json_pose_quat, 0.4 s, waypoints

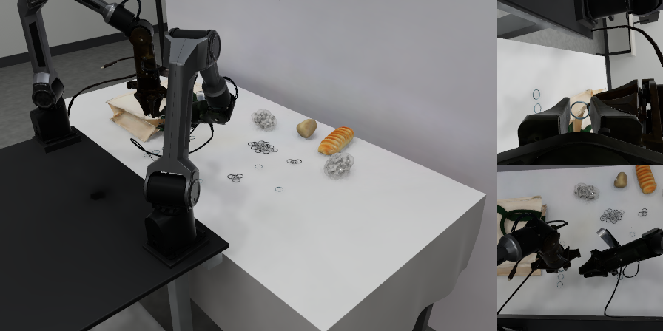R 208 70 159, -26 88 -39, 9 43 90, 21. L 222 150 153, 0 0 -100, -31 95 0, 21. Camera -383 -967 727, 56 64 -52, 75 -66 0
{"right": {"position": [0.208, 0.070, 0.159], "rotation": [0.134, 0.031, -0.834, -0.534], "gripper": 0.021}, "left": {"position": [0.222, 0.150, 0.153], "rotation": [0.002, 0.159, -0.987, 0.000], "gripper": 0.021}}

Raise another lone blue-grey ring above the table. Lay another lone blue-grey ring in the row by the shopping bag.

{"right": {"position": [0.208, 0.072, 0.165], "rotation": [0.130, 0.037, -0.829, -0.543], "gripper": 0.017}, "left": {"position": [0.223, 0.150, 0.153], "rotation": [0.001, 0.159, -0.987, 0.001], "gripper": 0.010}}
